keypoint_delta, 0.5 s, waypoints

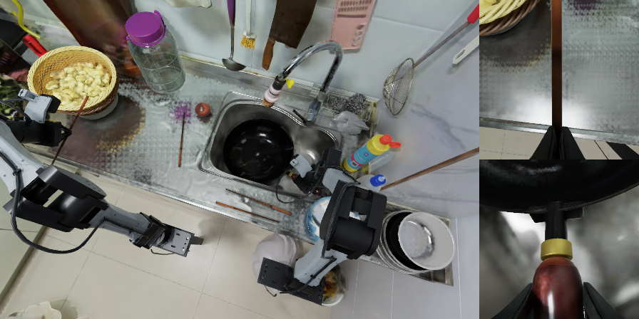R 238 870 256, -27 92 28, 73 2 68, 33. L -516 584 317, 9 87 48, 99 -1 -17, 6. Camera 819, 0 93 36, 100 0 0

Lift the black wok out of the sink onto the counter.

R499492503516496529468494485 L500500500494500501505500499
